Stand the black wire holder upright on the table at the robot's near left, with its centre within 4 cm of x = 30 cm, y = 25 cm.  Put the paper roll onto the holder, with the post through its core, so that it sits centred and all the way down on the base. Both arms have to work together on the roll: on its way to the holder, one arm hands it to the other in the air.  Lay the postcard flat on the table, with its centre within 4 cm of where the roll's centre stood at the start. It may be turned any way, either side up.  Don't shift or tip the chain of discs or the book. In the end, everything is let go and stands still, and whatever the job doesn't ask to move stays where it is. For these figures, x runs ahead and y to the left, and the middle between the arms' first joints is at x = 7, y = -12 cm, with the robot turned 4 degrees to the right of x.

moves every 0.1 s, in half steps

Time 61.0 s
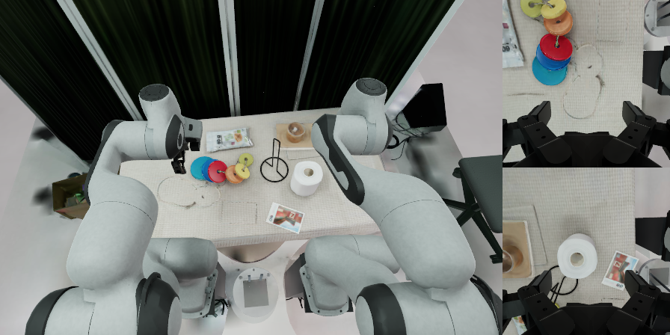C562 R570704369498600502500502400085e571621249 L444707365500600499502499400085e446621247

R498512500499498506500 L529500511500508500500
R494522499499496512500 L556502520500518500500
R494524499498496514500 L560502523500518500500
R488536499498496518494 L575504530500522500492
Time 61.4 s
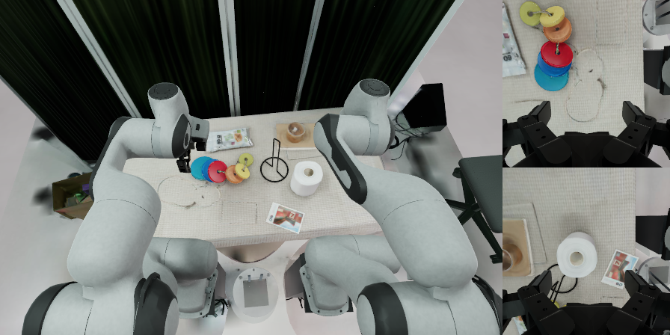C562 R570704369496600502501502400085e572621249 L448707365499600499496499400085e445621248

R484544498498494522494 L582506537500524498492
R482550498497492524500 L592508542500526498494
R484542498498494520500 L575508536498522496500
R484542498498494522500 L576508538498524496496
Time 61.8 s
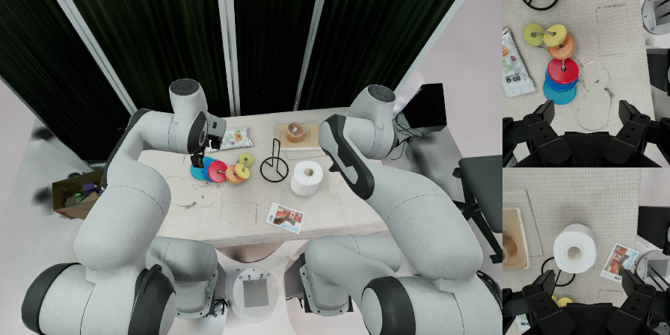C562 R569710368486599500503501400079e574620251 L461707370498600500484499401076e444618254

R482544500497494524500 L578508539498526496500
R480548500497492526500 L590508542498528496500
R484542500498494520500 L575508536498522498500
R484542500498494520493 L579508537498524498495
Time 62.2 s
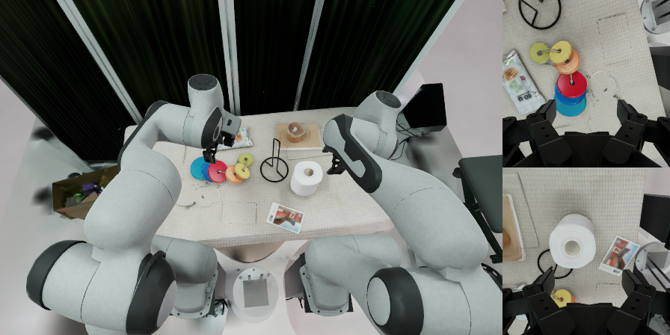C562 R568715368476597499506500400078e576619254 L471707374498600500472499404072e444616261

R482544500498494522493 L582508539498526496495
R480548498497494526500 L594508542498528496500
R484540498498494520500 L577508536498522496500
R484542498498494520500 L580508537498522496500
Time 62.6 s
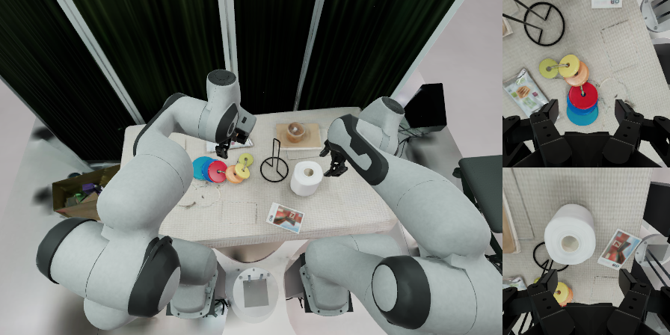C562 R566719368468595497508500400072e578618257 L481707378498600500462499407067e446614267

R482544500498494522500 L584508539498526496500
R480548500497494526500 L594508542498528496500
R486542500498494520500 L579508535498522496500
R488544501498494520488 L582510537498524496491
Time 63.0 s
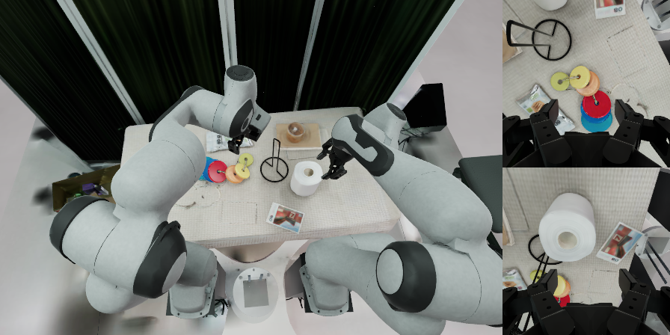C562 R565725368458590495511499401070e580617263 L494708382498600500451499413066e448613276

R486544500498494520488 L584510539498526496491
R482548500497494524491 L594510542498528498493
R486540500498494520500 L577508536498524498500
R488542501498494518500 L580510539498524498493
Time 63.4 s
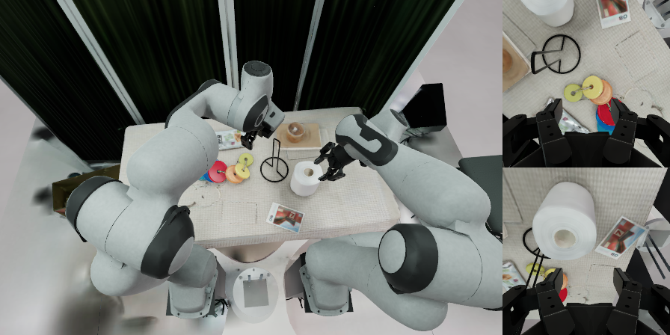C562 R563729367449586493514499401060e582615269 L505708386499600500441500419057e451613284

R488540503498496518500 L576510540498524500493
R487538505498496518500 L574508540500524500494
R489536505498496516500 L568508538500524500500
R493528505499496512500 L549508529500518502500
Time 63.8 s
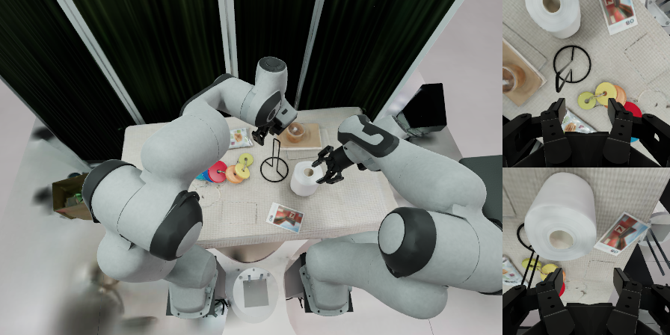C562 R562734366442581491515500401060e582614275 L516708390500600500433500425051e454614291

R493524507499496510500 L539508526500516502500
R493518509499498508500 L532508524500514502500
R493516507499498508500 L528506521500514502500
R493514507499498508500 L526506517500512502500
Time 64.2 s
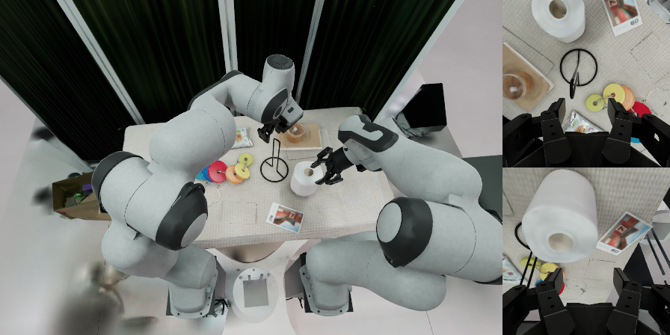C562 R562736367440579490516500401060e582614278 L520709392501600500430500429051e456614295

R495514506499498508500 L525506515500510502500
R495512506497498508500 L523506515500510502500
R494512503497498508500 L521504514500510502500
R494512503497496508500 L519504512500510504500
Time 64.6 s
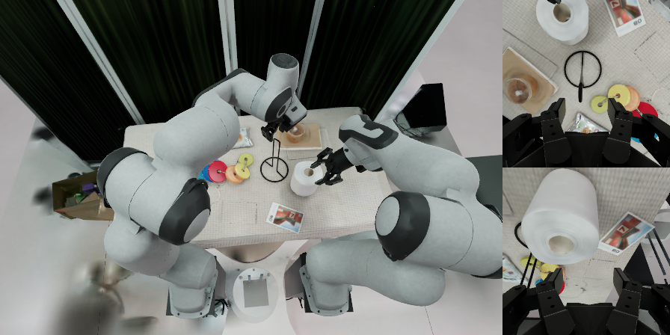C562 R562738367438578490516501401060e582614281 L524709394501600500427501431051e457615298

R492508503497496506500 L513504509500508504500
R494506501497498506500 L509506507500506504500
R494502501 L504506504498506504500
R494502501 L500504504
